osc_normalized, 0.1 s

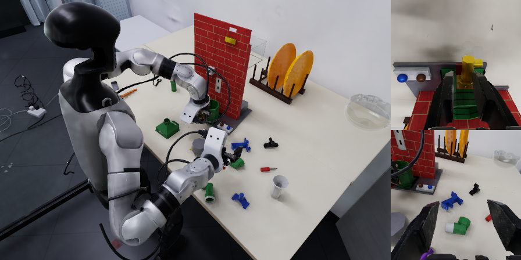R 269 -223 121, 94 23 -25, 27 -95 14, 60. L 337 -20 43, 24 7 -97, -23 97 1, 20. Camera -118 -534 683, 44 54 -72, 77 -64 0

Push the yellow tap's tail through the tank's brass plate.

[0.000, 0.000, 0.000, 0.000, 0.000, 0.000, -0.40, 0.004, 0.003, 0.000, 0.000, 0.000, 0.000, 1.00]
